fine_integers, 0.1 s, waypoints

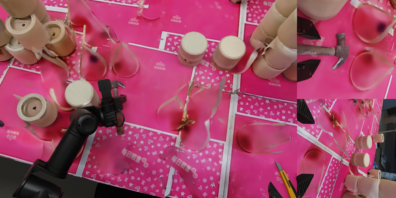R 267 -440 234, 75 33 -58, 39 -92 -2, 108. L 520 209 16, 45 14 -88, 31 -95 0, 50. Camera 214 5 1021, 31 5 -95, 14 -99 0
26717,-44020,23362,-25747,-5175,-13258,10780,51985,20931,1588,-29435,-4614,-7327,4962

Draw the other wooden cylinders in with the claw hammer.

26717,-44021,23362,-25747,-5175,-13258,10780,52202,20926,1490,-29388,-4720,-7266,4830
